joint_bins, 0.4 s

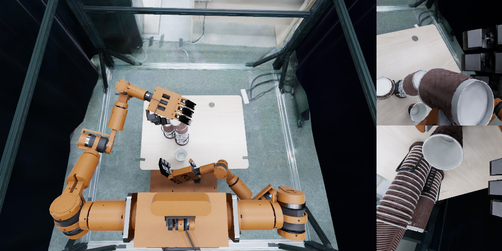R joints 106 -83 -132 -96 -109 -70 49, 273 1 158, 89 -12 -43, -26 -92 -29, 104, tips -128 -35 145, -211 -152 119, -188 -184 116, -163 -211 102. L joints -145 -88 -71 52 -112 -98 -89, 436 44 502, 15 -1 -99, 39 -92 7, 51, tips -131 57 131, -156 127 127, -119 142 128, -93 166 116. Camera 78 -10 1463, 32 -1 -95, 0 -100 2

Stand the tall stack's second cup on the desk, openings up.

128 128 128 128 128 128 128 231 128 128 128 128 128 128 128 128 128 128 128 128 129 129 126 138 119 112 138 105 128 128 128 128 128 128 128 128 128 128 128 128
